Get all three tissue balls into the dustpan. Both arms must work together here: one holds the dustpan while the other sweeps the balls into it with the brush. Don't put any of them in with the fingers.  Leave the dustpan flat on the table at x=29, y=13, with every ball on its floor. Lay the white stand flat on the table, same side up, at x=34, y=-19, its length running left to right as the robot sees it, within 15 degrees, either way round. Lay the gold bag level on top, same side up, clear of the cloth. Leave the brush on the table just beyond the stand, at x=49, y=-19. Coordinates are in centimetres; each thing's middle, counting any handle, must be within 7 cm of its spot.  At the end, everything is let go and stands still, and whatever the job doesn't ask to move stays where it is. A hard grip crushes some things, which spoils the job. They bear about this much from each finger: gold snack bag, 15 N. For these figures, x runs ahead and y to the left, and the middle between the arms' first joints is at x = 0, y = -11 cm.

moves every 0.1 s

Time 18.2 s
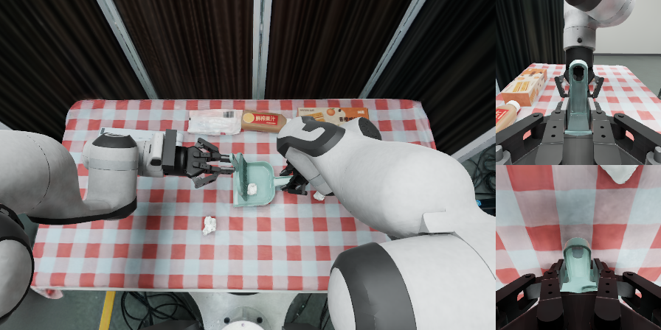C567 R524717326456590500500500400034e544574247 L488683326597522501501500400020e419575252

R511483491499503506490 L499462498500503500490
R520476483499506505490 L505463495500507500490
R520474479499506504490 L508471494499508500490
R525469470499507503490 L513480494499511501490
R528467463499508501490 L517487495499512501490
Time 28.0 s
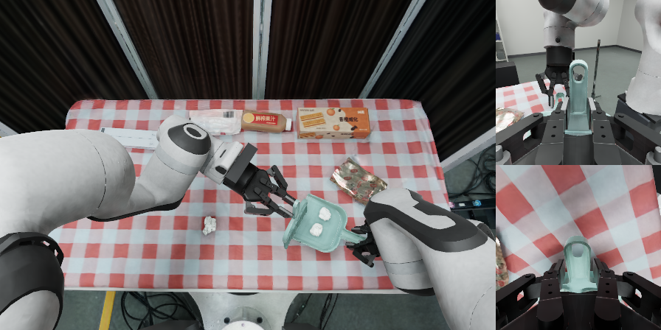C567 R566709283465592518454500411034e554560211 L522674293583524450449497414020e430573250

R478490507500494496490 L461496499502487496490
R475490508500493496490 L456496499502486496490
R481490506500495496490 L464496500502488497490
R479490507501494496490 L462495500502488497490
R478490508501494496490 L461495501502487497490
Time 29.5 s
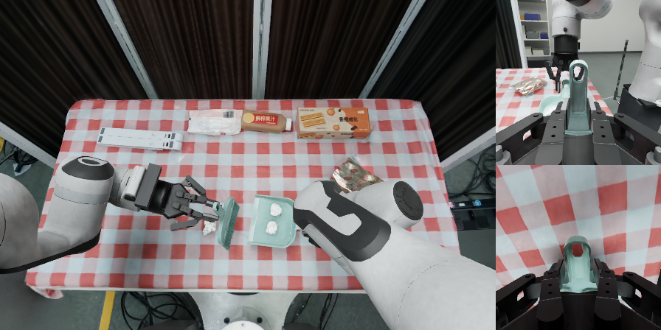C567 R536705291466594507483501402034e548560212 L479677293595523480480497402020e419565235

R479501505500494495490 L461502497503491498490
R479503504499494495490 L459504496503491499490
R475505504499492495490 L454506496503490499490
R481504504500494495490 L462504496503492499490
R480505504500494495490 L462505496503491499490
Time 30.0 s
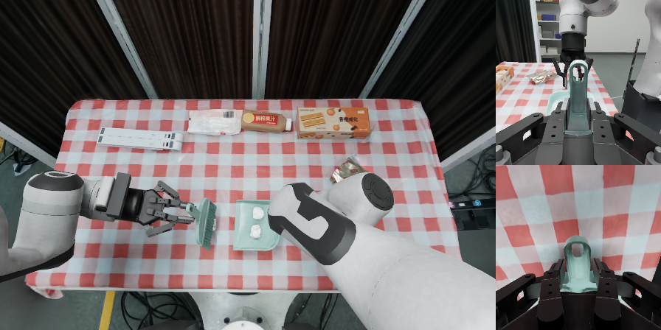C567 R525706291468595502493500400034e546560214 L464679292597523490491497400020e415565233

R482506504500494495490 L465506496503492499490
R482506504500494495490 L466507496503492499490
R484505505501495495490 L468507496503492499490
R492504505501497495490 L478505497503494499490
R498507505501499496490 L486509498503497499490
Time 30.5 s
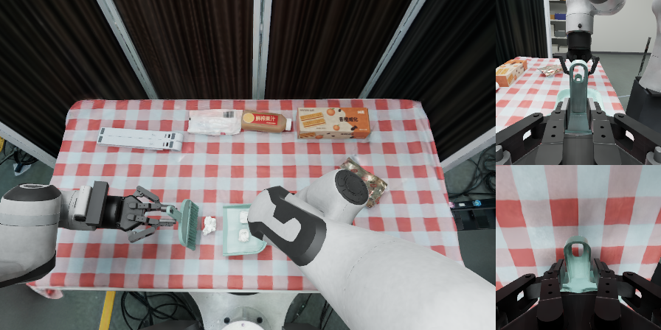C567 R517708290470595499501499400034e543561218 L454682292597524499499497400020e412565233

R503509505501500496490 L493512498503498499490
R504510505501501497490 L495515499
R504510505501501497490 L495517499
R503509506 L494519500
R502508506 L493519501
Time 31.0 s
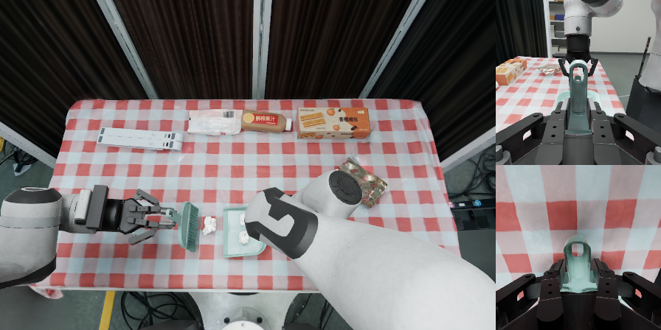C567 R517712290471596498501498400034e542562222 L453684290597523499499498400020e411566234

R501507506503500499490 L493519502
R501507506503500499490 L492518504
R502504506503500499490 L492515505
R503502506502500498490 L493512506
R503500506502500498490 L493510506
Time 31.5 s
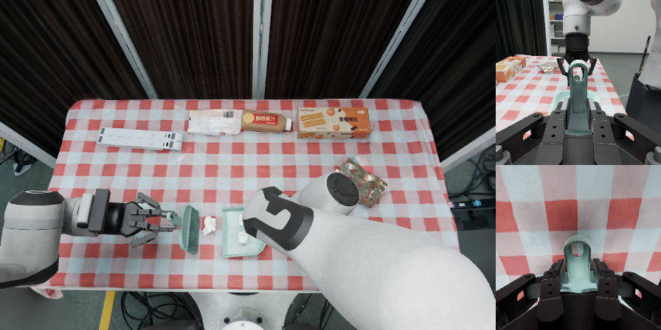C567 R516714290471596498501498400034e541563225 L453687290597523499499498400020e410567237

R504499505502500498490 L493509507
R504499505502500498490 L493508507
R504499505502500498490 L493508507
R504499504 L494507506
R503500503 L496506504
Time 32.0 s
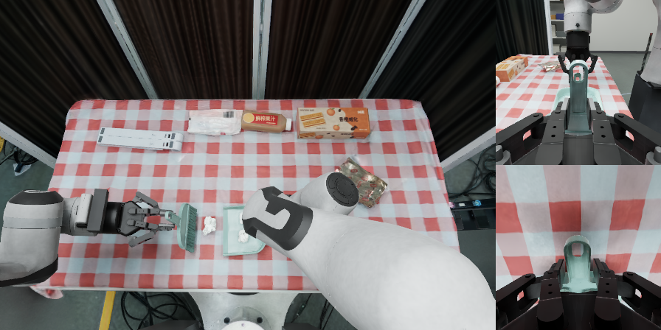C567 R517714291472596499500499400034e541563225 L452688291597523500500500400020e409568238

R502500501 L499503503
L500501502
hold
L501497501
L501497500
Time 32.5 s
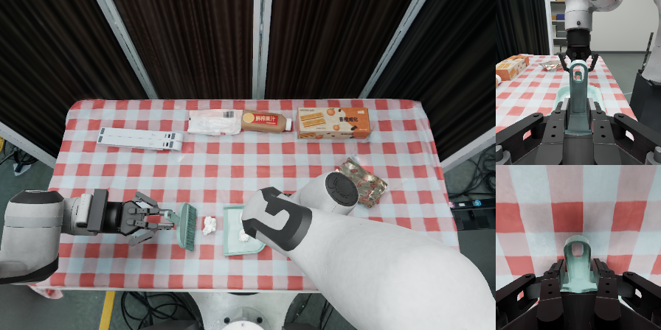C567 R517714292472596500501500400034e541563225 L451690291597523500500500400020e408569240

L502497500
L502497500
L502497500
L502497500
L502497500
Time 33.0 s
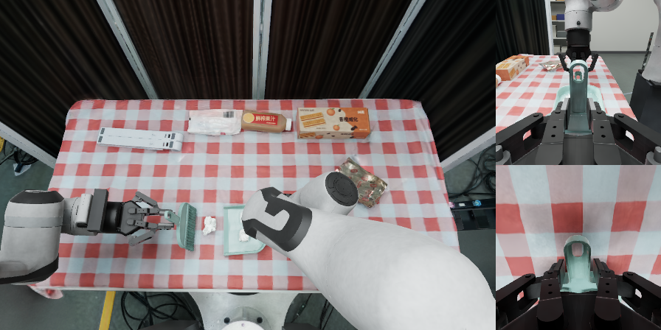C567 R517714292473596500501500400034e541563225 L451690291597523500500500400020e409569240

L502497500
L502497500
L502497500
R500502499 L511497500
R500504499 L521497499
R500505499 L530499498
R500506499 L535501496
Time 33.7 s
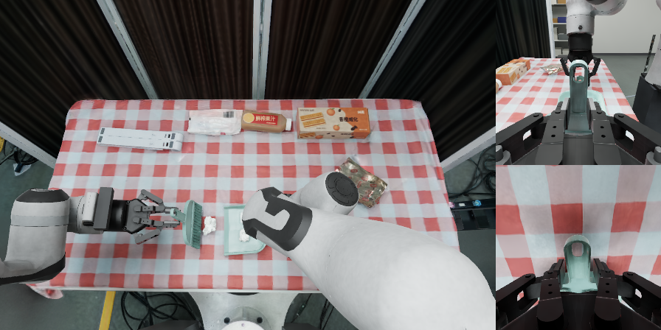C567 R517714292473596499501500400034e541563225 L456688292598521501501501400020e410568239

R500506499 L532503496
R499505500 L528504496
R499505500 L524504497
R499504501 L522504497
R498504501 L521503497
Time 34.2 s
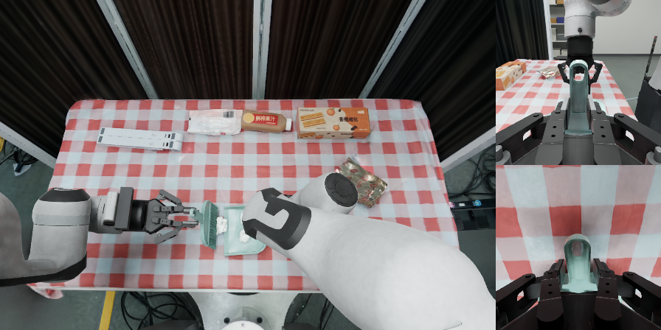C567 R518715291473596499500499400034e541563226 L467688292598521500500500400020e414567239

R498503501 L522503497
R498502501 L522502497
R498502502 L522503497
R498501502 L523503496
R498501502 L523503496
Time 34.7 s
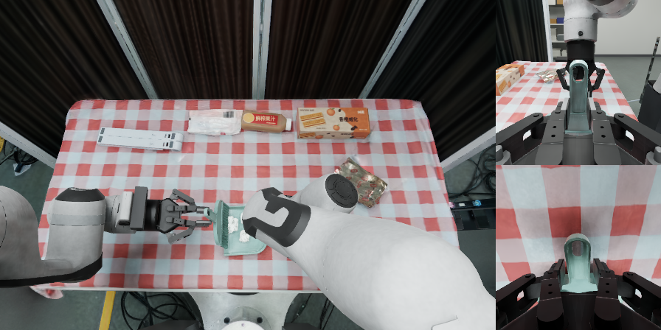C567 R518716291473596499500499400034e541564227 L475688292598521501501500400020e417567239

R498500502 L522503496
R498500501 L522502497
R498499501 L519502497
L517501497
R500497501501500502490 L508492497
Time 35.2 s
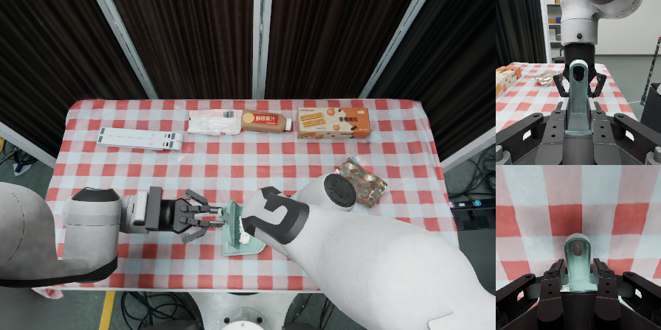C567 R517717291472596499501499400034e541564228 L483687292598521500500501400020e420566238

R502495501501501503490 L500483497
R502493500501500505490 L490471498
R502490500500500507490 L483461499
R501489500500500508490 L480458497
R487484497499500507490 L471462498498501507490
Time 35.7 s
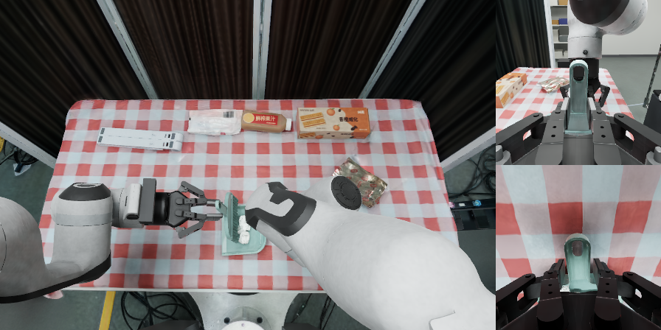C567 R517716292468595500501500400034e541564227 L481677294598522502502502400020e422563228

R474480493499500505490 L464468499498502513490
R464476490 L462473501497502516490
R455475487500501502490 L459480505498501518490
R451476485 L457487508498501520490
R452478485 L456491511498501520490
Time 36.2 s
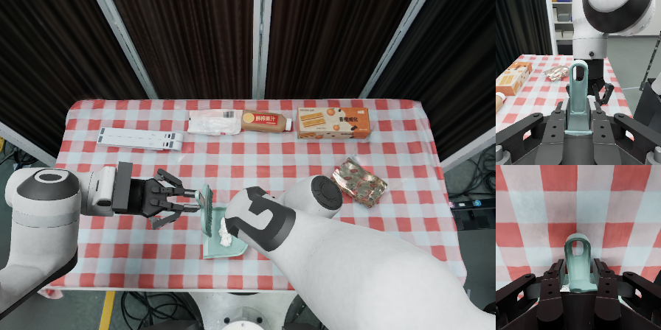C567 R502712289465594499503500400034e539563224 L469667297592538502501501400020e425559212

R455482486500503499490 L454496514498501521490
R457485487500503499490 L453500516498501521490
R458487488500503499490 L453503517497501520490
R458489489 L452505517497501520490
R457491490501502498490 L451507517497501520490
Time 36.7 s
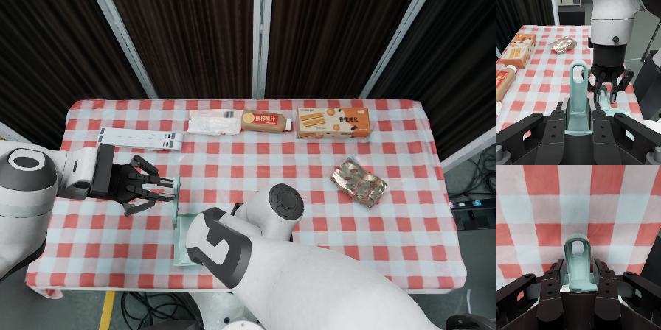C567 R484709284466594499502500400034e535563221 L454666303581559502501502400020e426559207

R457493491 L451508517497500520490
R457496492 L451509517497500520490
R456499492 L450510517497500520490
R457501493 L450511518497501520490
R457503494499502497490 L450512519497501520490
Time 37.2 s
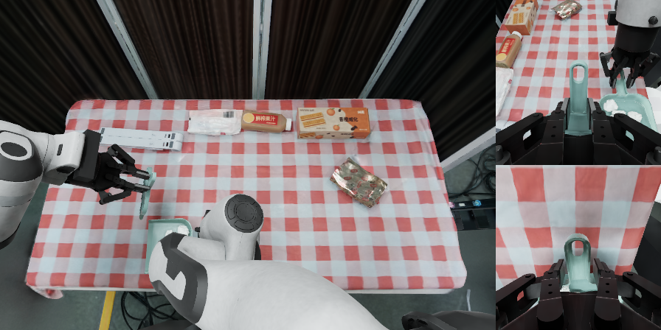C567 R467707279466594500502500400034e530564221 L439667308565576502501502400020e426559207

R456505494500502497490 L449513520497501520490
R455506495 L449514521497500520490
R456508495 L450516521497500519490
R461509496 L454517520496500517490
R467509498 L460517518496501515490
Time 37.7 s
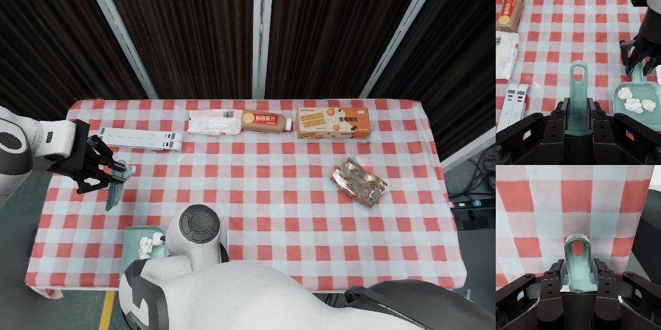C567 R450710275468595499502500400034e523567226 L424669314547588503501503400020e425559209

R474507500 L466517516496501513490
R484509503 L474520513497501510490
R493509506 L481522510497501507490
R498509507 L485523508497500505490
R501508508 L487522506497501504490
